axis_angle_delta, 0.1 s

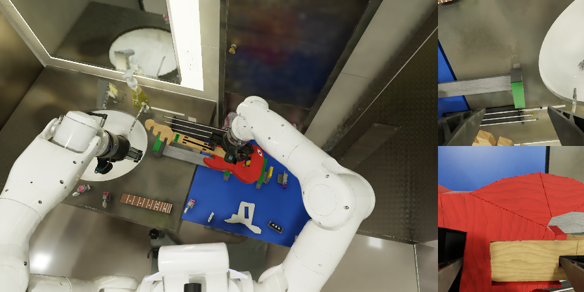R 472 -83 158, 9 24 -97, 26 93 25, 75. L 441 229 247, 31 -14 -94, 42 91 1, 58. Camera 40 -39 1083, 44 -2 -90, -2 -100 1

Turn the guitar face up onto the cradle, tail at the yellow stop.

right position: 0.1 -1.0 -2.0; rotation: -0.98 0.13 -0.13 7.6; gripper: 3.4
left position: -0.5 1.7 -0.9; rotation: 0.29 -0.21 0.93 7.0; gripper: 5.9
